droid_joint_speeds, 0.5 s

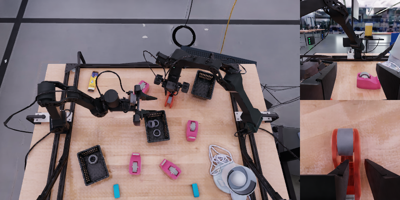R joints -34 136 110 -72 -25 -108, 179 -72 33, -42 14 -90, 31 95 0, 19. L joints 12 101 32 72 12 -1, 53 15 190, -1 -100 4, -100 1 0, 55. Camera -302 61 1060, 40 -3 -92, -1 -100 3

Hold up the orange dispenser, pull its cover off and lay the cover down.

[0.00, 0.00, 0.02, -0.02, 0.00, -0.01, 1.00, 0.00, 0.00, 0.00, 0.00, 0.00, 0.00, 0.35]
